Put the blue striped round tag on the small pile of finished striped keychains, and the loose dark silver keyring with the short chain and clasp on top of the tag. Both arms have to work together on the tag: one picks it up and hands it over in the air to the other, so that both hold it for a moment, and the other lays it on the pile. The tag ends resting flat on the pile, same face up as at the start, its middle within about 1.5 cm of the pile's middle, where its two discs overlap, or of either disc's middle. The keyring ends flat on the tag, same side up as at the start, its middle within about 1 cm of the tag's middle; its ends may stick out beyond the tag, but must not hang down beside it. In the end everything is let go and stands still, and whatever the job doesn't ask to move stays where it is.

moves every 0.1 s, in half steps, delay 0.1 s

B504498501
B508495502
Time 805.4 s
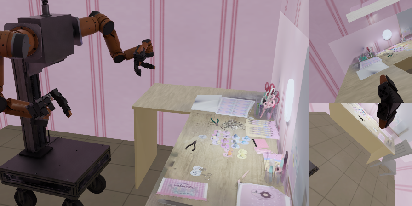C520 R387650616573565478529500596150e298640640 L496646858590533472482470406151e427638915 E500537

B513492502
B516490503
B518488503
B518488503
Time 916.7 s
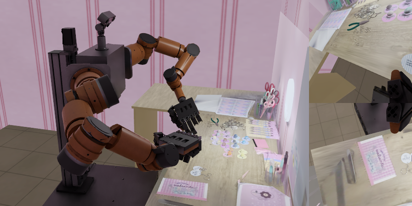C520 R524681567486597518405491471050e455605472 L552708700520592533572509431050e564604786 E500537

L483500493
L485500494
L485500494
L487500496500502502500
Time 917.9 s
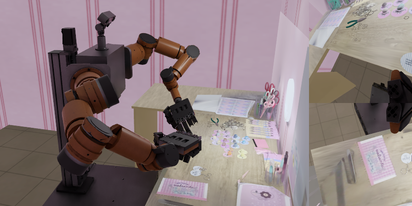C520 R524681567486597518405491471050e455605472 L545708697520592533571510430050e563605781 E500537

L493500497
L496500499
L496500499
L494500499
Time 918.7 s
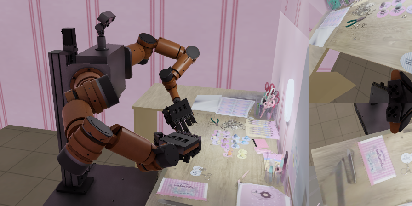C520 R524681567486597518405491471050e455605472 L544708696520592533570510430050e563606780 E500537

L493500497500502500500
L493500497
L496498499
L496498499
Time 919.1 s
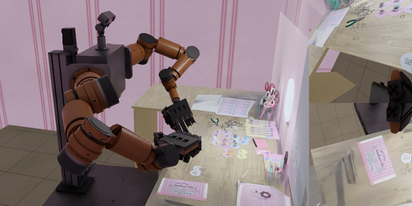C520 R524681567486597518405491471050e455605472 L542708696521592533570509429050e562606779 E500537

L496500499
hold
hold
hold
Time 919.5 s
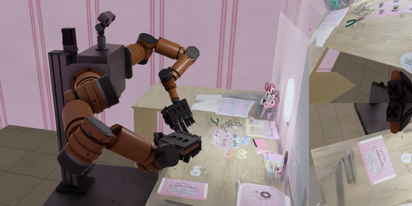C520 R524681567486597518405491471050e455605472 L542708696521592533570509429050e562607779 E500537

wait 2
L494500501
L488500502
L487500504
L487500504
L488500504
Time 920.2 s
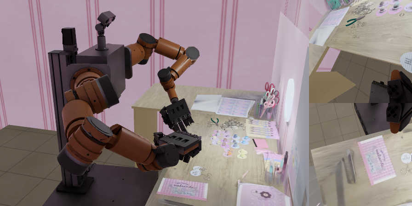C520 R524681567486597518405491471050e455605472 L540708696521592533570509429050e562607778 E500537

L488500504
L492500503
L496500501
L498486500
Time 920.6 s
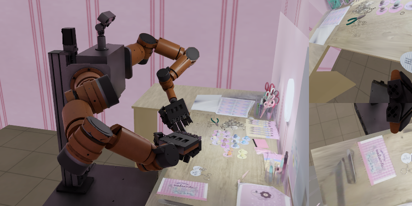C520 R524681567486597518405491471050e455605472 L538708697521592533570509429050e562607776 E500537

L498472500500502498500
L495474495491504481500
L488484492483506470500
L479490493485510468500e447530403
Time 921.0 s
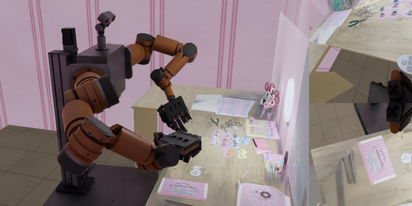C520 R524681567486597518405491471050e455605472 L537704696528592528570500429051e556600763 E500537

L477496494483506470500
L477498494481506471494
L477502496483506472494
L479502495483506472500e469582485
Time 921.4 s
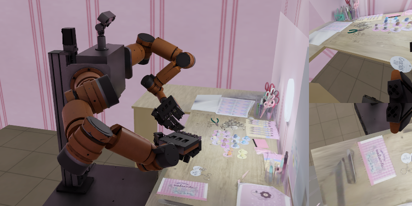C520 R524681567486597518405491471050e455605472 L534702694551585513563474427044e547612749 E500537

L479502495481506473500e468582489
L481504497481504473500
L483506497483504470500
L486508498483506470491
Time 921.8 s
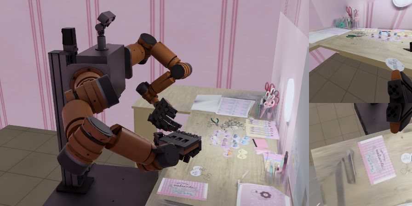C520 R524681567486597518405491471050e455605472 L531702693569572500552450431045e540629746 E500537

L488508498481506473491e476572524
L489510498481506473500e482572538
L494514501481504473500
L496514501483504470500
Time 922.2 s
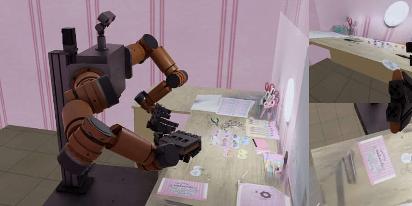C520 R524681567486597518405491471050e455605472 L529703692583554488536430438036e534643750 E500537

L496514501484504474500
L496510501489504484500e492540540
L498508500491502485500e499534543
L505510503489500486500
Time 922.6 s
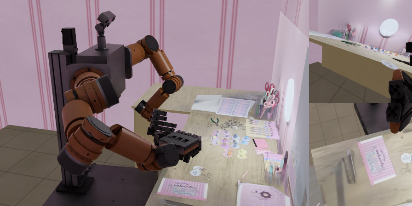C520 R524681567486597518405491471050e455605472 L529705692591537480521419445035e528654756 E500537

L500510502491502485500
L498508500492502487500
L498508500492502489500e487526529
L500506500494502489500e489526530
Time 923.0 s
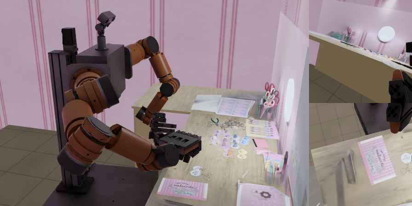C520 R524681567486597518405491471050e455605472 L529707692594525477511414451036e524660760 E500537

L503508504494500489500
L500506502494502491500
L500506500494502491500
L500504500494500491500
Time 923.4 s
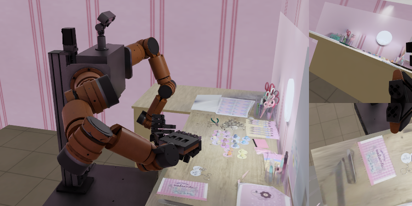C520 R524681567486597518405491471050e455605472 L529708692595517475504411454036e521665765 E500537

hold
L500504500497502494500e491514518
L500504500495502493500e481520521
L503506504494500491500
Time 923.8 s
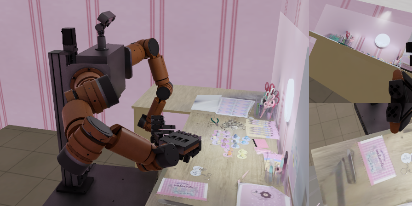C520 R524681567486597518405491471050e455605472 L529709692596511473498410457036e517668767 E500537

L500506502494500491500
L498506500494500491500
L498504500494502491500
L498504502495502493500
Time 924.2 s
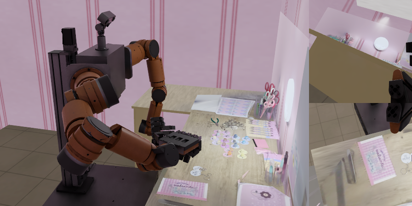C520 R524681567486597518405491471050e455605472 L530710692596503472492408462036e508673769 E500537

hold
hold
Le511498502
Le512498502
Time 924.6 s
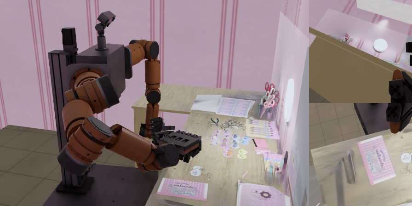C520 R524681567486597518405491471050e455605472 L529711693596500472489408463035e500676770 E500537

hold
hold
hold
hold
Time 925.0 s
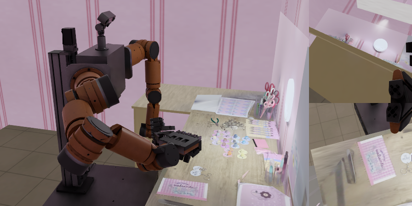C520 R524681567486597518405491471050e455605472 L530711693596500472489408463035e501676770 E500537

hold
hold
L508500497
L513498496
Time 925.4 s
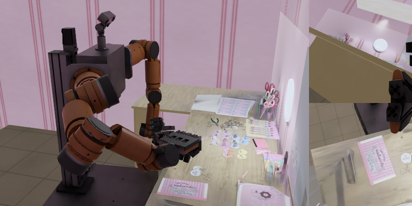C520 R524681567486597518405491471050e455605472 L530711692596500471489408463035e502676770 E500537

L512498498
L510498496
L510500496
L510500498
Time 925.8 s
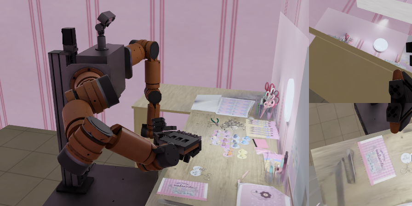C520 R524681567486597518405491471050e455605472 L532710692596500471489408463036e501676770 E500537

L508500499500498500500e513498504
L508500499e515498504
L510498498
L506498499
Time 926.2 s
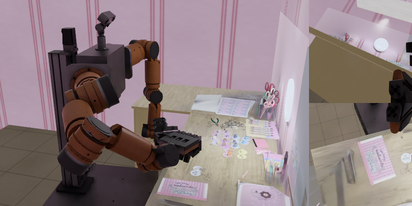C520 R524681567486597518405491471050e455605472 L534710691596500472490408463036e502676770 E500537

L506500497
L506500497
L504500499
L504500499e511500506
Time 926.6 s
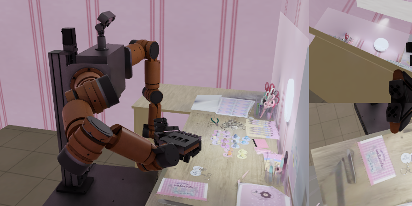C520 R524681567486597518405491471050e455605472 L535710691596500472490408463036e502676770 E500537

L504500499e511500506
L504496499
L504494499
L502494500
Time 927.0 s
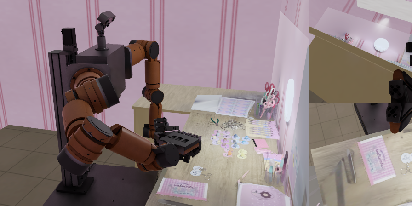C520 R524681567486597518405491471050e455605472 L536710691596500472490408463036e504675770 E500537

L502494500
L502496500500500500495
L502498500500500500495
L500500500500500500493
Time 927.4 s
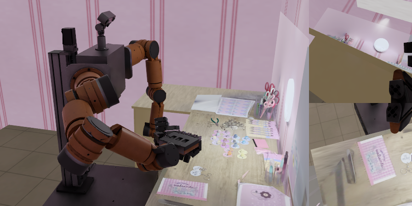C520 R524681567486597518405491471050e455605472 L536709691596500472490408463030e508674771 E500537

L502500500500500500495
L502500500500500500493
L500498500500500500495
L500498500500500500493
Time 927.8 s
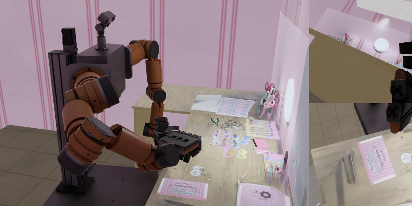C520 R524681567486597518405491471050e455605472 L537709691596500473490408463018e508674771 E500537

L502500498500500500493
L502500500500500500495
L500500500500500500495
L500500500500500500496
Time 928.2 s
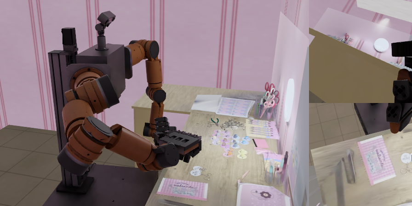C520 R524681567486597518405491471050e455605472 L537709691596500472490408463001e508674771 E500537

hold
hold
hold
L500500500500500500507
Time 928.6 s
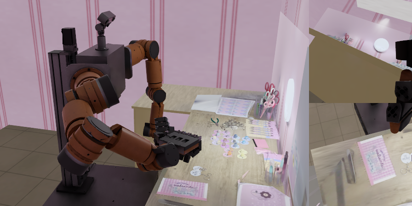C520 R524681567486597518405491471050e455605472 L537709691596500473490408463000e508674771 E500537

hold
hold
hold
hold
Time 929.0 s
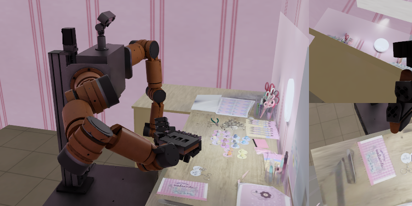C520 R524681567486597518405491471050e455605472 L537709691596500473489408463000e509674771 E500537

R502496512 L500492500
R504492522502498498500 L498484500
R504488526 L498482500
R504490526504496497500 L498484500
R502490526504496497500 L500480498500504500500
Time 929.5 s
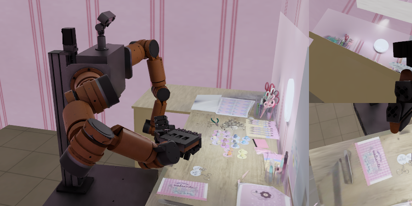C520 R525679572487597519405493470050e456607473 L536706691596500473490408463000e516671773 E500537

R504490526502498500500 L500474498500506500500
R505490528504496499500 L500472500500506502500
R505490528504496497500 L500472500500506502500
R504490526504498497500 L500472500500506500500
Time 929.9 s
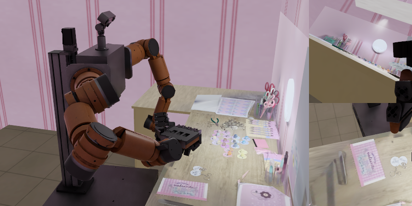C520 R526678577487597520406494467050e458610473 L536701691595501469489408463000e525667774 E500537

R502490522 L500478500500506500500
R501492520502498500507 L500478500502506500500
R503492520502496498507 L498472500502506500500
R504492522 L500470498500506502500
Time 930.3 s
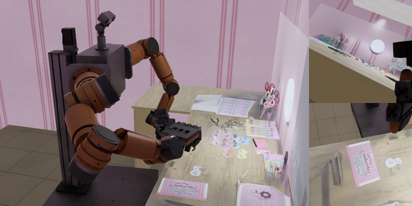C520 R527676582488597522406496466056e460613474 L535696691594501465488408463000e532662774 E500537

R504492522502498500500 L500472498500506502500
R504492522504498499500 L500472500500508500500
R504492522504498497500 L500472500500508500500
R502492522504496497500 L498470498500506502500
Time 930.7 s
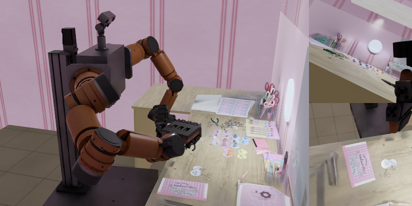C520 R527675586488597523407498464057e462615475 L535690691592503460487408463000e538656775 E500537

R500494514 L500478498
R503494516 L501482494500506500500
R504492522502498500500 L498478488500508500500
R504490524 L500474486500506500500
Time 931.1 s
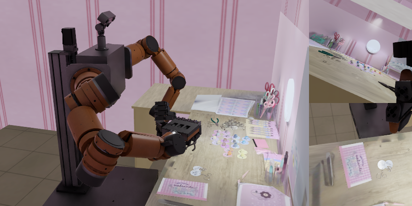C520 R528673590489596525407499462057e464618476 L534685690590504456486408464000e542651775 E500537

R504492522502498498500 L500474486500506500500
R502490522504496497500 L498474486500508500500
R504492524 L498474486500508502500
R504492522502498500500 L500476488
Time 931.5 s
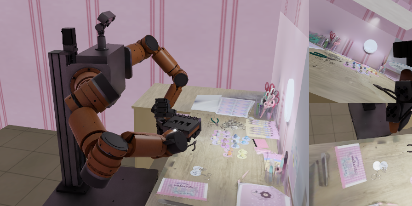C520 R528672595489596526408501461057e466620478 L534680687587504452485408464000e546646773 E500537

R502490522504496499506 L501482482500504500500
R504492522504496497506 L500486476500506500500
R504492524 L500486474
R502492524502498500500 L500488474500504500500
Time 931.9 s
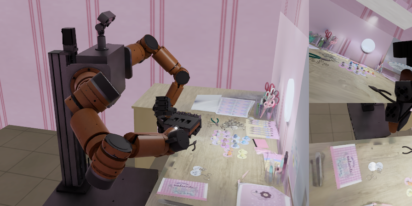C520 R529670600490596528409502459063e469623480 L534676683586505449484408464000e548642771 E500537

R502490524504498497500 L500488474500506500500
R504492524504498497500 L500486474
R503494520 L500490478500502500500
R503492520502496500500 L500492478500504502500
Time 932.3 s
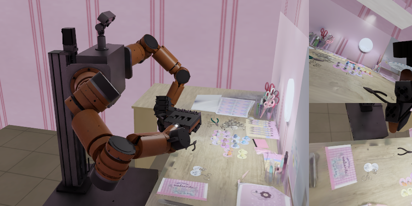C520 R530668604490595530410504457063e472626482 L534674678584505446483408464000e548640769 E500537

R502490522 L500490474
R504492524502498498500 L499490472500504500500
R502492524504498497500 L499490472
R504490524504496497500 L499490472500504500500
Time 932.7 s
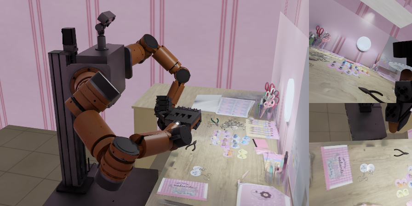C520 R530667609491595531411506456063e475627484 L534673673583507444483408464000e548639766 E500537

R504490524 L499490472
R503492520502498498500 L500492478500502500500
R501492520504498499509 L500492478500504500500
R504492522504498499509 L500490474
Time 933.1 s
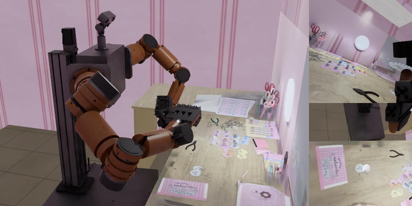C520 R531665614491594532412508454066e478630487 L533671668581507442483408464000e548637764 E500537

R504492524502496498500 L499490472500504500500
R502492524502496498500 L499490472
R502490524 L500490474500504500500
R504492524504498499500 L499490472
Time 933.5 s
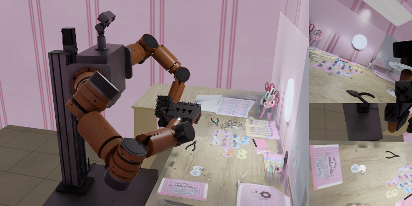C520 R532664619491594534413509452072e481631489 L533669662579508440482408464000e547636761 E500537

R503492520 L500492478
R501494518502498500500 L500492478498504500500
R502492522502496498500 L500490474
R504492522 L500490474500504500500
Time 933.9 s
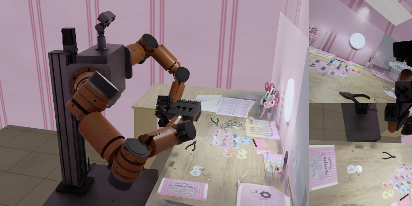C520 R532662623491593536413511451072e483633492 L533668657578508438481408465000e546635758 E500537

R503492520504498499500 L500492476
R503492518 L500492478
R503494516502498498500 L498492478500502500500
R503494516 L499492480
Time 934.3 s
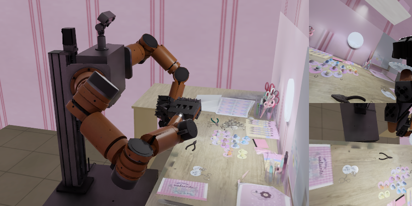C520 R533661627492592537414512450072e486635495 L533666652577508436481408465000e545635756 E500537

R502496514 L499492484500502500500
R500496510 L500496490
R499496508502498500500 L500496490
R501496508 L500496488500502500500
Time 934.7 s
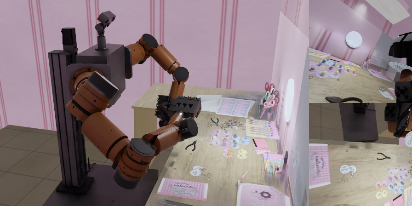C520 R533660630492592538415513449072e487635497 L533665649576509435481408465000e544634754 E500537

R501496508 L500496488
R501496508 L500494488
R501496508502498500500 L500494490500502500500
R501498508 L500496490
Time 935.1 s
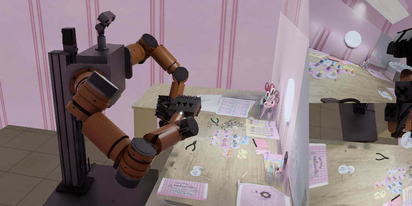C520 R533659631492592538415514449072e488636498 L533665647575509435480408465000e544634753 E500537

R501498506 L501496492
R501498506 L501498492
R501498506 L501498492500502500500
R501498504 L499498494
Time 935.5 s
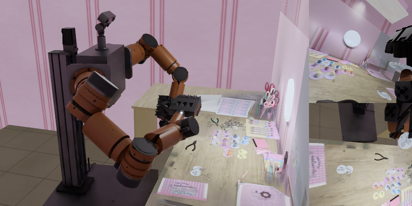C520 R533659633492592539416514448072e489636499 L533664645574509434480408465000e543634752 E500537

R501498504 L499496496
R501498504502498498500 L501496494
R501498504 L501498494
R501498504 L499498494
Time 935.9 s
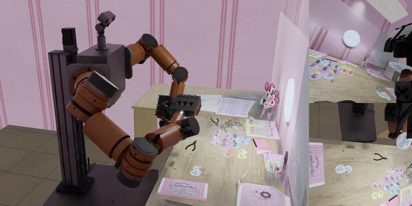C520 R534659633492592539416515448072e490636500 L533664644574509433480408465000e543634752 E500537

R501498504 L499498494
R501498504 L501498494500502500500
L501498496
R500498502 L499496496
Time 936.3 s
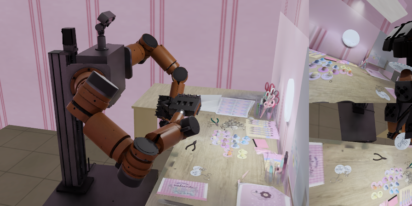C520 R534658634492592539416515448072e490636500 L533664643574509433479409465000e543634751 E500537

R501498504 L499496494
R501498504 L501498494
L501498496
hold
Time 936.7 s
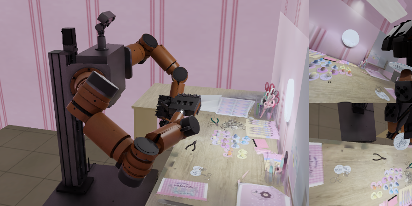C520 R534658635492592539416515448072e491637501 L533663642574509433479409465000e542634751 E500537

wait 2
R505508505504500499500
R510516511
R508518511504500499500
R505512507
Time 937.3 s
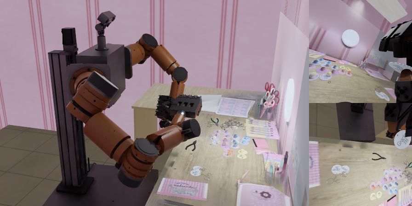C520 R535660636493591541416517448072e491638503 L533663642574509433479408465000e542634751 E500537

R505512507502500502500
R506514509504500499500
R505514507
R505512507502498502500e508500509
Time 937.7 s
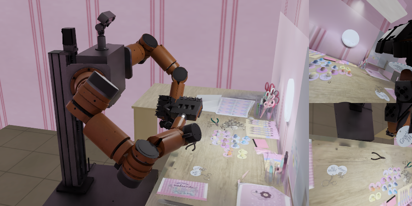C520 R537663638493590543416519448072e491641505 L533663642574509433479408465000e542634751 E500537

R503510508
R503508506502500500500
R501508506
R499508506
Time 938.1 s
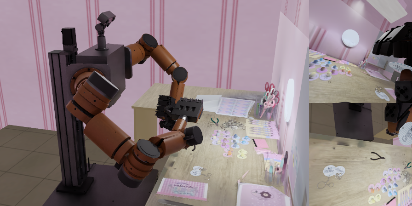C520 R537665639493589545417519448072e492642507 L533663642574509433479408465000e542634751 E500537

R499506504
R499506504
R499506504
R499506504
